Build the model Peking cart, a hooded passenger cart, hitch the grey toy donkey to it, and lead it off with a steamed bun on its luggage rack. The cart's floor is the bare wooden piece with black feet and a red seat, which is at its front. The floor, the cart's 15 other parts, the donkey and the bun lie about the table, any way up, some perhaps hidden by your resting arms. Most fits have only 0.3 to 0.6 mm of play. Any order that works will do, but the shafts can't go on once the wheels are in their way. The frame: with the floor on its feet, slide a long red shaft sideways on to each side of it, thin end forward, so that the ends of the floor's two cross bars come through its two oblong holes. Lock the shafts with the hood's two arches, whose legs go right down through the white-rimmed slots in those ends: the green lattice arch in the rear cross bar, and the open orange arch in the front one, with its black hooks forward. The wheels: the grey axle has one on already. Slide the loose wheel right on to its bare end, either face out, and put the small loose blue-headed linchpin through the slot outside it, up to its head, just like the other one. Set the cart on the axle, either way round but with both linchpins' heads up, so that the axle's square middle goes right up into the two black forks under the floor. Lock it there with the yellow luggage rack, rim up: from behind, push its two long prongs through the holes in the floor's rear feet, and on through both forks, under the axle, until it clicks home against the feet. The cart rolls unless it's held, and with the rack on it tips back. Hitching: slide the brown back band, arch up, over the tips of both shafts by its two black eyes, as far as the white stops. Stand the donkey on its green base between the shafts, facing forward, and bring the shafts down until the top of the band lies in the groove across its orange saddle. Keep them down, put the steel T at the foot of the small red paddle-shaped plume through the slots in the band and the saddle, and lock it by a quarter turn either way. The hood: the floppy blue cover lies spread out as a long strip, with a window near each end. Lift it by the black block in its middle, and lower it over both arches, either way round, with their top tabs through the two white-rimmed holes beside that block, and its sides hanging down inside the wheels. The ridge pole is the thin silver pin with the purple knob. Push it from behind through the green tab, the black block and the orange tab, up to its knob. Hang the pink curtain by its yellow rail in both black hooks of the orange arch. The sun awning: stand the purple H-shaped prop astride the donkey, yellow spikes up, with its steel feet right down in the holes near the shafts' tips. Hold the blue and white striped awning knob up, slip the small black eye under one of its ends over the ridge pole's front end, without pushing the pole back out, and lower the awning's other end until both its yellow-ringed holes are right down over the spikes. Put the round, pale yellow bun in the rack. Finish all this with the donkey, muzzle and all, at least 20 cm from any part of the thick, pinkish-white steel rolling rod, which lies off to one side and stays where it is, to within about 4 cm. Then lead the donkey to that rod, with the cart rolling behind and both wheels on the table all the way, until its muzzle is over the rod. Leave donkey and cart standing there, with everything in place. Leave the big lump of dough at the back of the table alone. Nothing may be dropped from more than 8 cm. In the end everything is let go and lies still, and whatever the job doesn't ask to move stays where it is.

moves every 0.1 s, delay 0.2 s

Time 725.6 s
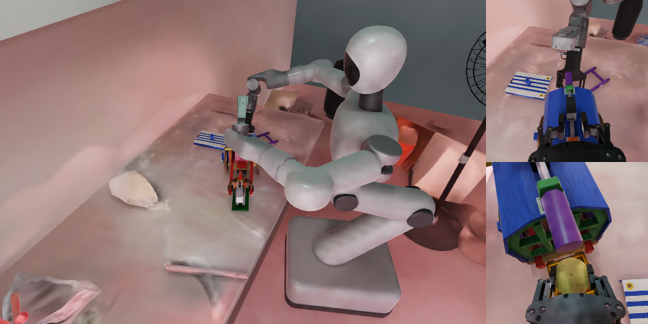C541 R506725555478570432405500530044e598660609 L506688525504551586600500495024e548645403

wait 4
R500500501
hold
R500505500
R500510500
R501512500
R501510500
R500508500
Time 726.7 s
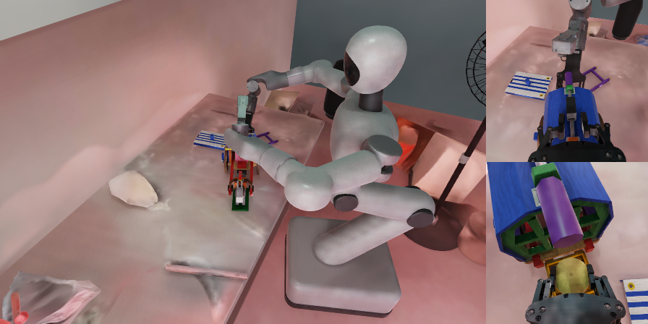C541 R506728555478570432405500530044e598661609 L506688525504551586600500495024e548645403

R500505500
R500505500
R500506500
R501507500
